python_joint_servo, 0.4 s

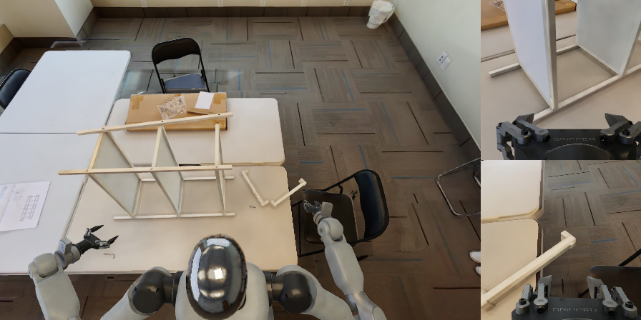R joints -97 36 49 117 74 -41 19, 459 -433 124, 74 1 -68, -8 -99 -10, 51. L joints 117 -46 -91 -86 -27 12 75, 298 576 150, 69 -42 -59, -51 -86 2, 102. Camera -97 -46 1387, 55 -1 -84, -1 -100 1
right.servo_j([-1.694, 0.621, 0.859, 2.038, 1.283, -0.709, 0.328])
right.gripper.move(0.051)
left.servo_j([2.049, -0.799, -1.590, -1.494, -0.466, 0.205, 1.309])
left.gripper.move(0.102)

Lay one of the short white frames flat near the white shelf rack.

right.servo_j([-1.131, 0.808, 0.356, 2.043, 1.734, -0.590, 1.297])
right.gripper.move(0.050)
